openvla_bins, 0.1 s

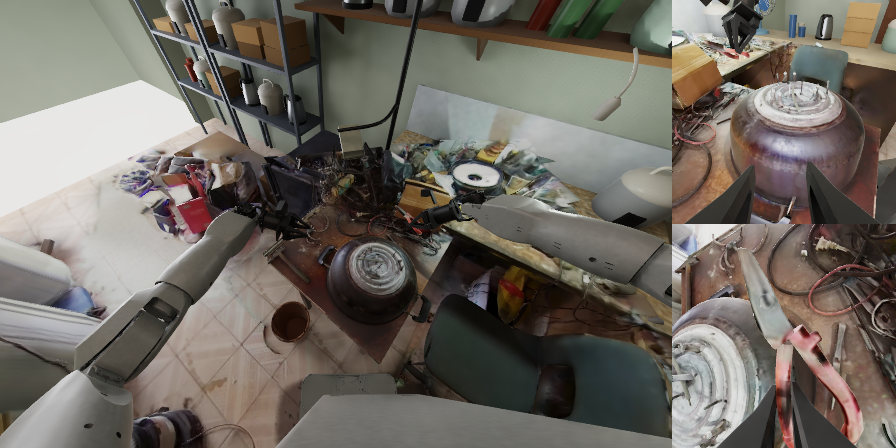R 289 -1 785, -62 27 73, 70 -23 68, 11. L -105 25 741, 96 27 5, -19 76 -62, 36. Base. Head 0 54. Camera 837, -1 -59 -80

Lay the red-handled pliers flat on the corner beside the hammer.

120 122 122 132 119 134 0 132 126 128 122 134 119 106 128 128 128 128 128
